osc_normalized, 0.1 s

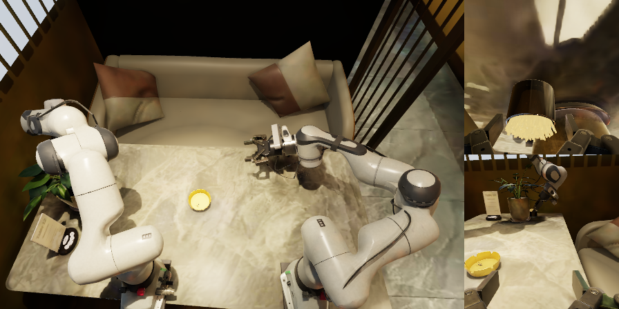R 504 -67 143, -3 97 -23, 100 3 0, 88. L 403 723 42, -64 -9 -76, 14 -99 0, 79. Camera -177 -13 1165, 54 0 -84, 2 -100 1

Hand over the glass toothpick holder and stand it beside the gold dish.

[-0.002, -0.002, -0.002, -0.005, 0.001, 0.001, -1.00, -0.008, -0.005, 0.007, 0.000, 0.000, 0.000, 0.09]
